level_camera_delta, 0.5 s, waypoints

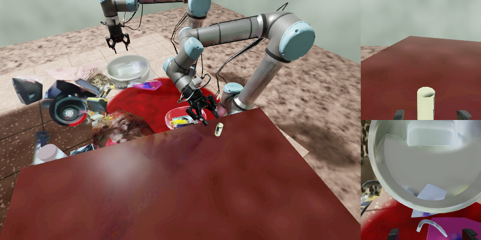R -392 561 1044, 0 100 0, 89 0 45, 72. L 132 533 429, 57 38 -73, -79 0 -62, 60. Camera 874, 0 78 63, 100 0 0

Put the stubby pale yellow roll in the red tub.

R500500500 L526516469500500500460
